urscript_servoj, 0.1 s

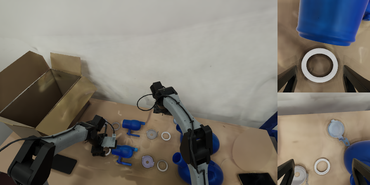R joints 19 126 121 -73 23 34, 468 -218 158, 30 -31 -90, -33 -92 20, 86. L joints -22 107 64 -42 12 65, 304 146 28, 2 -24 -97, -100 -2 -1, 69. Camera -42 -52 864, 69 0 -73, 0 -100 0
servoj([0.3309, 2.2020, 2.1193, -1.2804, 0.3977, 0.5898]) # right
rq_move(31) # right
servoj([-0.3909, 1.8603, 1.1250, -0.7267, 0.2100, 1.1425]) # left
rq_move(77) # left

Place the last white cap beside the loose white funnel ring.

servoj([0.3583, 2.3586, 2.1054, -1.2545, 0.6110, 1.1020]) # right
rq_move(29) # right
servoj([-0.3834, 1.8649, 1.1083, -0.7159, 0.2362, 1.1557]) # left
rq_move(76) # left
